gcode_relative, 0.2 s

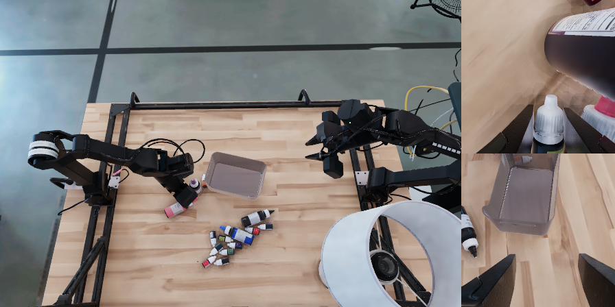R 62 -210 243, 8 68 -73, 99 -12 -1, 38. L 7 188 19, -14 -29 -95, -69 -66 30, 17. Camera -304 12 1019, 42 1 -91, -1 -100 -1

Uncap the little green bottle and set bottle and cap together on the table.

T1 G91 G1 X13.0 Y5.3 Z-5.6 A1.8 B0.2 C0.9 S31.9
T2 G91 G1 X6.5 Y5.9 Z28.5 A-2.5 B0.8 C-0.2 S0.0
